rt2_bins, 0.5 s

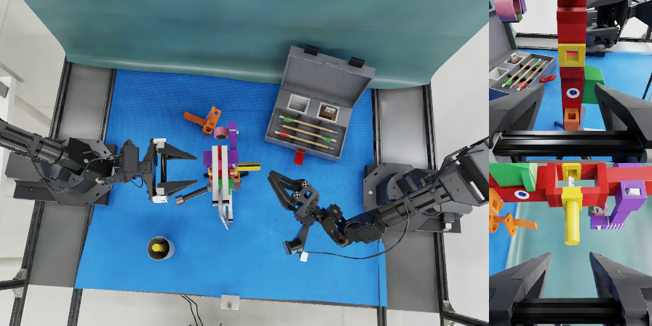R -19 -83 248, 55 84 0, 2 -1 100, 38. L -11 110 232, 13 -99 -9, -99 -13 0, 51. Camera -195 -21 1047, 25 1 -97, 8 -100 1

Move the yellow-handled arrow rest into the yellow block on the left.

0 132 135 128 126 129 130 111 128 116 127 128 128 128 57
